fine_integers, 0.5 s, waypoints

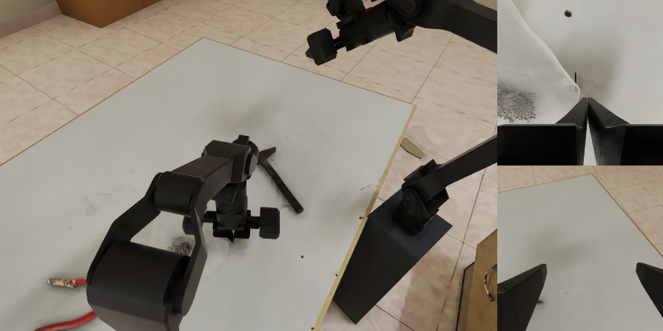R 356 -320 282, 77 -3 -64, -2 -100 2, 86. L 199 61 32, -3 3 -100, -65 -76 0, 0. Camera -69 223 625, 53 -40 -75, -61 -79 0
35597,-31973,28239,28204,-180,13172,8600,19933,6063,3234,-29308,10809,522,0

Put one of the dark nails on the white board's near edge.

35596,-31972,28241,28204,-181,13173,8600,20609,7219,3328,-29558,10306,376,0
